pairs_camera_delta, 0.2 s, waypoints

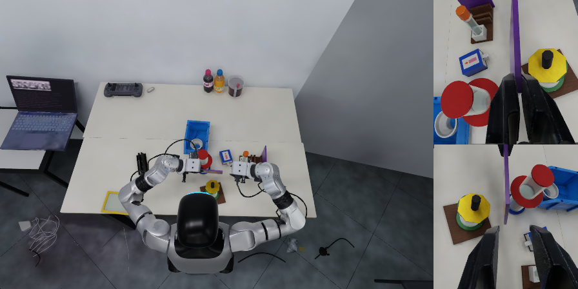R 63 104 958, -70 7 71, 9 -98 19, 28. L -64 105 990, 73 21 65, -8 97 -22, 5. Camera 1129, 2 -48 -88

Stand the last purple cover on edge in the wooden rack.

R: position x=+0 y=+0 z=+0 rotation rx=+0.0 ry=+0.3 rz=+0.1 grip=+1 | L: position x=+12 y=-9 z=+0 rotation rx=+2.4 ry=-0.4 rz=+1.3 grip=-5
